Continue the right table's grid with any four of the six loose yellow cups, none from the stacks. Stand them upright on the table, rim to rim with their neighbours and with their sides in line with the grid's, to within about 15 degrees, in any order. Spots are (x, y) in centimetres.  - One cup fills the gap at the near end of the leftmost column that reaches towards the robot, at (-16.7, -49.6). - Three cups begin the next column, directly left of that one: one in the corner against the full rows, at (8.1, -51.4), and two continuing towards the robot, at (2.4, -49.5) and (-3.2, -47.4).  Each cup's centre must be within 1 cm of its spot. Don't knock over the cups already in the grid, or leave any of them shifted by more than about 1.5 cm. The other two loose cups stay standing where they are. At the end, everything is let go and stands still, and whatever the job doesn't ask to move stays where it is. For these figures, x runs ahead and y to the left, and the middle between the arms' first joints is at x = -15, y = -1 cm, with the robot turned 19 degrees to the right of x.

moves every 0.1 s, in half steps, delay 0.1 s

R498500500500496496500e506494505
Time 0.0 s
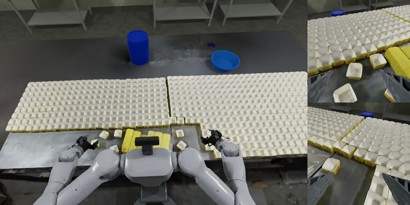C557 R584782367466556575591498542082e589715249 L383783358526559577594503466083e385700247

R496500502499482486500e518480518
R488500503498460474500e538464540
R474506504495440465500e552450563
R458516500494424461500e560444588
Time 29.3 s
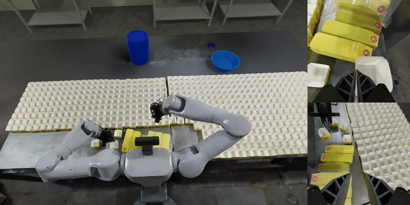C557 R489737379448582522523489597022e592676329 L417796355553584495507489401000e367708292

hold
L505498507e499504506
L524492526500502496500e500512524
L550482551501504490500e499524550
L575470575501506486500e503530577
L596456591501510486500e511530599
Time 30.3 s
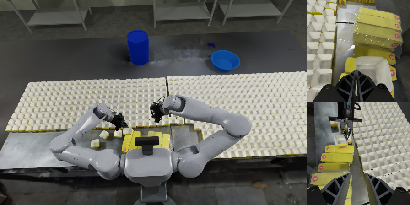C557 R489737379448582522523489597022e592676329 L450779382563577487494488401000e375711323

L632396567502520504500e577444624
L624398550503518510500e584430608
L613402533505518513500e588424587
L596414521505516514500e584424566
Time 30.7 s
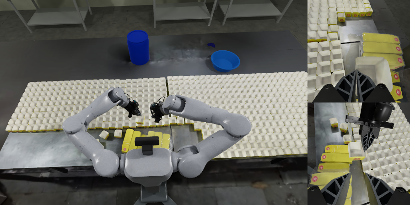C557 R489737379448582522523489597022e592676329 L474759392557580480482488402000e389700344

L579430511505512514500e576432547
L558448505503508512500e560446530
L534468501501504506500e537466515
L514488501e516486505
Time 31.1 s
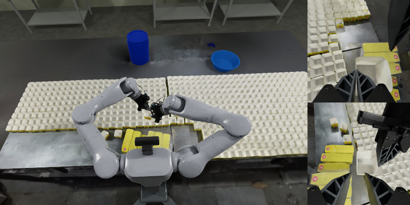C557 R489737379448582522523489597022e592676329 L486748393550584478477488403000e400690352

hold
hold
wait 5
R494508503
R487518507
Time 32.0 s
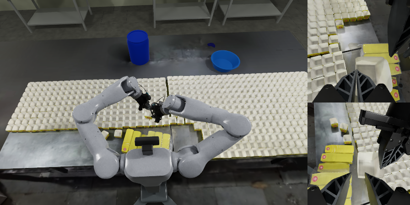C557 R488737379448582522523488597022e591675330 L487748393550584478477488403000e401689352

R483526506
R483528506
R487524507e479480512
R487524505e479480512
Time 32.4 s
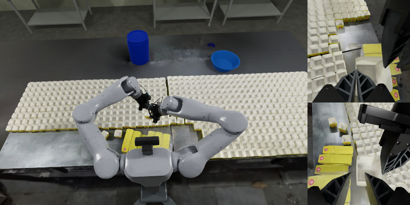C557 R484743380447582522523489597022e588674334 L487748393550584478477488403000e402688352

R487522509
R485524507 Le504486498
R485528507 Le504486498
R492520503
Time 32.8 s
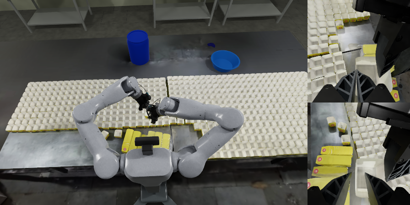C557 R482747382448582522522488597022e585672336 L487748393550584478477488403000e402687352

R496510500498498500478
R500502502500498500478
R500500502500500500491
hold
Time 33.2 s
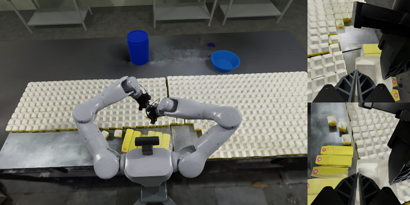C557 R481748382447582521522489597000e584672337 L487748393550584478477488403000e402687352

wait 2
L500500500500500500515
L500500500500500500515
L500500500500500500511
hold
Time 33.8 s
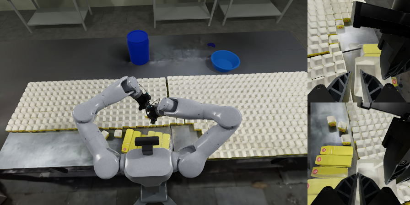C557 R481748382447582521522489597000e584672337 L487748393550584478477488403014e402687352

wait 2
L496490502
L489480505
L485474509
L483474508
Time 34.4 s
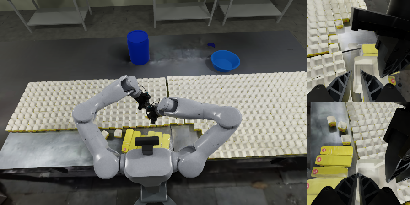C557 R481748382447582521522489597000e584672337 L485745394549584478477488404014e402685351

L485476509
L485478509e503478492
L487480509e503478492
L491490507
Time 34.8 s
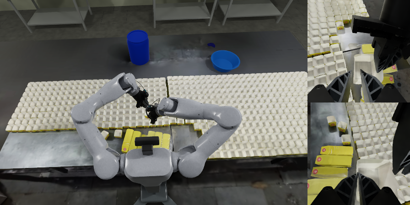C557 R481748382447582521522489597000e585673336 L483740395550584478477488403014e401683350

R529480495 L471474509502500502508
R555460487 L447454513500500502508
R541466496 L460462516
R512484501 L485488509
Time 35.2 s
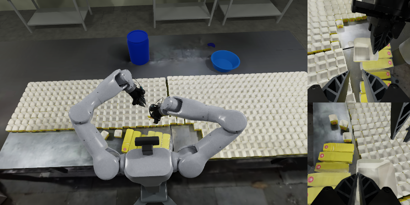C557 R488743380447582521522489597000e589674332 L476734397549584478477488403022e401680348

hold
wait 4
R504504504500502502500e504506500
R510514519499508508500e516524499
R521528536501518514500e531550495
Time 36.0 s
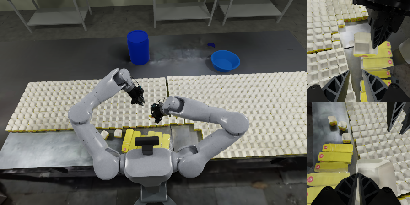C557 R489743382446581523524489596000e592678330 L476734397549584478477488403022e400680348

R538546548498530520500e543574486
R559566554496540526500e553594471
R585588556494550526500e555604451
R614610545492560521500e553606431
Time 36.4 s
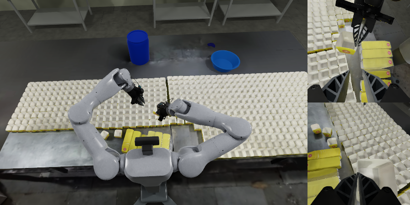C557 R500755394443572539550494586000e600692324 L476734397549584478477488403022e400680348

R642630527491568515500e545600408
R667644499487574507500e534586389
R686650467484574501500e521564377
R693644434483572492500e510540370
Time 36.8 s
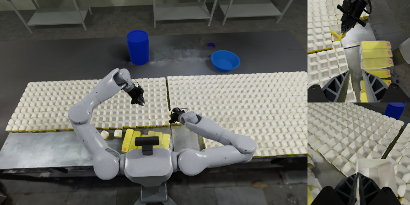C557 R532780398464572559585500552000e607708306 L476734397549584478477488403022e400680348

R694632405481570486500e499520375
R673602393483560484500e490504387
R648578393486550483500e487490406
R613556406487538485500e486486432
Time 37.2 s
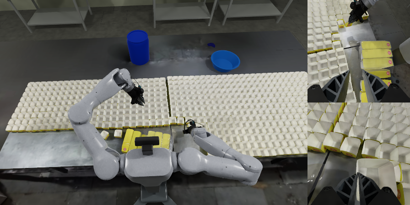C557 R570803377502581559599491509000e606711284 L476734397549584478477488403022e400680348

R566532438491522491500e490488459
R527512472496508496500e496494484
R507502493
hold
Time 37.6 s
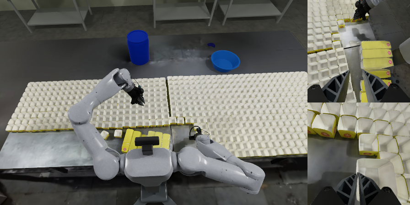C557 R576806371508582556599489503000e605710278 L476734397549584478477488403022e400680348

hold
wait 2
L491504507500500498500e494506499
L466522523501496494500e482518496
L430548542501490488500e465536491
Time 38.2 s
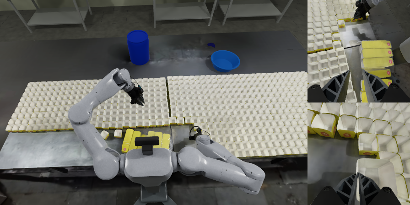C557 R576805371508582556599488503000e605710278 L471737400552583480478490403022e397684346

L388580556501482486500e449554483
L350610554501478488500e440568474
L318638537499474490500e435576464
L292660509499472492500e434578450
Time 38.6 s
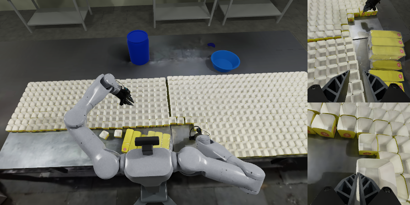C557 R576805371508582557599488503000e605710278 L440759409561579490491494401022e386695340

L270674471498472498500e436576436
L262676428496472504500e441570426
L267666388493474507500e447560419
L284646359491478509500e457548420
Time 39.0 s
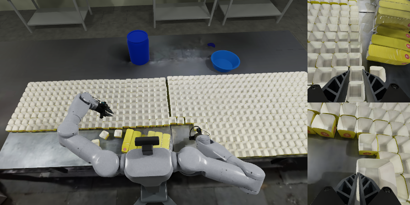C557 R576805371508582557599488503000e605710278 L394793394560580499507493400022e376707327

L311618346491482511500e467534425
L347588353491486511500e474522433
L389560377491490509500e483514448
L435534424495494506500e491508469
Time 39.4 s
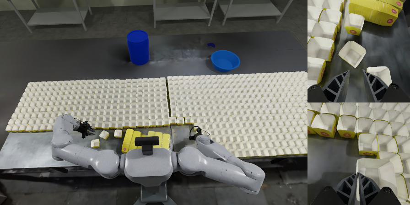C557 R576805371508582557599488503000e605710278 L367808368554584499516489402022e371712316

L473512467e495502486
L495502493
hold
hold
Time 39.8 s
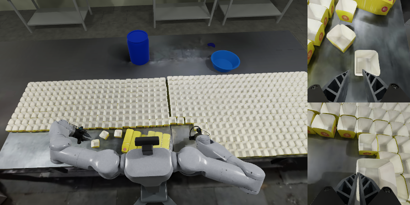C557 R576806372508582557599489503000e606710280 L365810365554584500517489402022e370713314

hold
R501510508 L504506500
R503518516 L508510501500498500500
R504524518 L510514501
R504524520 L510514499498498500500
R504524520 L510514499
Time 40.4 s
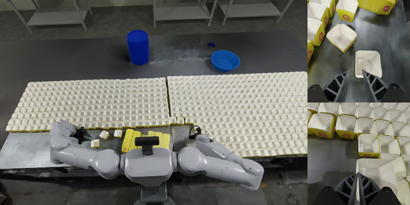C557 R577809375508582557599489502000e607710284 L366812365554584500518489402022e370713314

R504524520 L514514503500498500500
R504524520 L514514503
R504522518 L512514499498498500500
R503524516 L512518497
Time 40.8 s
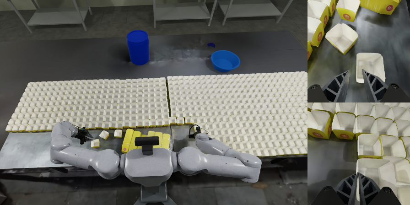C557 R577814379508582557599489502000e608711293 L368815366553585501520489403022e370714314

R503528514 L516522499
R503530510 L518524500
R503532508 L518524500
R501528506 L516520499
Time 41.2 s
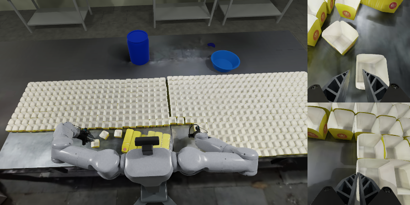C557 R578819381508582557599489502000e608711299 L370818366553585501521489403022e371715315

R500516502498500500522 L510512499500502498478
R500506500498500500522 L506504499500502498478
R502502498498500500515 L502502500498500500491
R502502498
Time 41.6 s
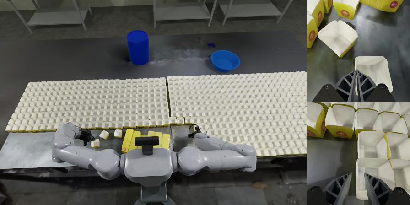C557 R577821381508582557599489503022e608711301 L372820366554584501520488403001e371715315

hold
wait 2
R500470480 L500452500
R498440458 L500402500
R471422485502488502500 L539398518506500499500
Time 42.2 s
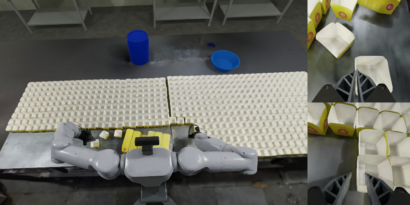C557 R576814377506583555599488506022e608711295 L372809365553585498520486403001e369712310

R448424521502474502500 L580422527508502499500
R434420540504466500500 L602434526506504497500
R433422534504464500500 L598434523504504498500
R429422530504462500500 L596436521
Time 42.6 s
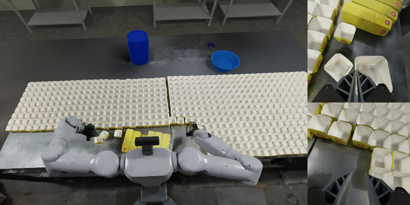C557 R563799382492583555595489530022e607711288 L391797369553585499519487403001e368709301

R429424526502464500500 L598436521504506498500
R426424521502464500500 L597436519504506498500
R424422519504462500500 L597436519
R424422515504462500500 L597436519502504498500
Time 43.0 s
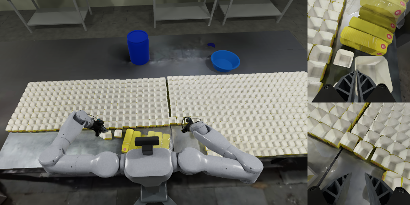C557 R548785385477583551584490553022e607711291 L410785372554584498517487402001e368708301

R425422511504462500500 L596438521502506498500
R423422505502462500500 L596438521504506500500
R423424503502462498500 L599438519504506500500
R422424499504462498500 L599438519502506500500
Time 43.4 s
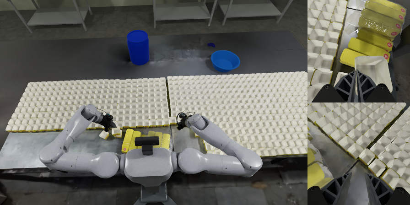C557 R533770384464583543567490574022e608709299 L430773376554584497515487402001e369705307

R422424495504462500500 L597438519502506500500
R423424491504462500500 L597438519504506500500
R427424491504462498500 L597438517504506500500
R427424487504462498500 L597438517502508500500
